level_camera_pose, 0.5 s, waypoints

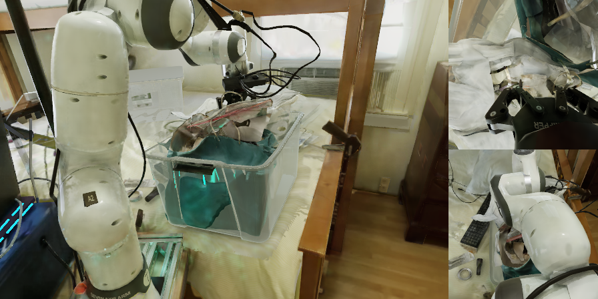R 27 378 959, 3 100 1, -97 3 -24, 62. Camera 657, -3 46 89, 100 6 0
R507595490503600501403503476062

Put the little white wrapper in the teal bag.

R507594490503600501403503476039
